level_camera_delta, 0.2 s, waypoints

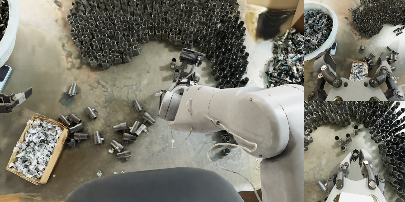R 129 858 362, 22 70 68, 95 0 -31, 20. L -376 653 255, 16 57 81, 98 -1 -18, 121. Camera 935, 0 95 31, 100 0 0

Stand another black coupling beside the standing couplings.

R514509517510500496480
